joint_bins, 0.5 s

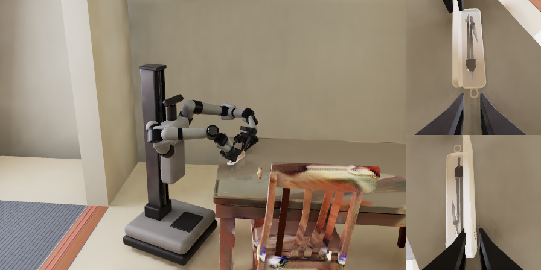R joints 35 134 77 -108 89 37 -67, 497 -120 773, -1 65 -76, 97 -18 -16, 13. L joints -61 49 -39 -109 33 31 -75, 498 22 782, -12 -70 -70, -98 18 0, 16. Torso joints 280. Base. Camera 1163 -1776 1565, -43 83 -34, 89 46 0

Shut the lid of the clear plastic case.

128 149 118 151 136 130 104 35 128 127 128 128 127 129 129 49 128 128 128 128
